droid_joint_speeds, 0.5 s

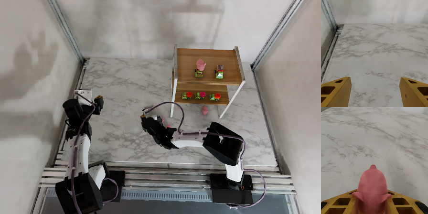R joints 66 115 63 19 35 20, 303 115 104, 81 39 -44, 43 -90 0, 21. L joints 22 56 31 2 20 9, 336 369 212, 93 -2 -36, -2 -100 0, 49. Camera -127 47 978, 48 0 -88, 3 -100 2

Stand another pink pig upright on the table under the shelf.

[-0.03, -0.45, -0.68, 0.07, 0.32, 0.31, 0.79, 0.00, 0.00, 0.00, 0.00, 0.00, 0.00, 0.46]
